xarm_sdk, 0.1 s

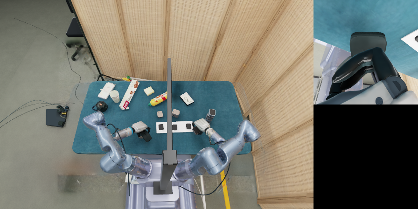R 328 -260 91, -21 36 -91, 86 50 0, 57, tips -25 92 116, -40 139 132, -35 80 77, -48 80 63, -63 77 56. L 283 133 80, -43 -40 -81, 68 -73 0, 46, tips 14 95 112, 33 136 133, 34 76 83, 44 79 65, 61 78 58. Camera -173 17 1266, 52 3 -85, 4 -100 -1
right.set_servo_cartesian([328.3, -260.3, 90.9, 180.0, -24.8, 120.3])
right.set_gripper_position(464)
right.move_thumb(-24.7, 92.1, 116.2)
right.move_index(-39.6, 139.0, 131.7)
right.move_middle(-35.1, 80.0, 77.0)
right.move_ring(-47.6, 80.2, 63.0)
right.move_little(-63.3, 76.5, 56.3)
left.set_servo_cartesian([282.8, 133.3, 80.5, -179.8, 36.1, 43.1])
left.set_gripper_position(386)
left.move_thumb(13.9, 95.1, 111.8)
left.move_index(32.9, 135.5, 133.2)
left.move_middle(34.2, 76.1, 82.8)
left.move_ring(43.9, 79.2, 65.3)
left.move_little(60.8, 77.7, 58.3)

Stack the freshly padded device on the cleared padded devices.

right.set_servo_cartesian([336.3, -289.3, 92.2, 180.1, -23.8, 119.1])
right.set_gripper_position(316)
right.move_thumb(-24.9, 91.8, 116.5)
left.set_servo_cartesian([282.7, 133.0, 80.7, -179.8, 36.1, 43.0])
left.set_gripper_position(242)
left.move_index(32.9, 135.0, 133.1)
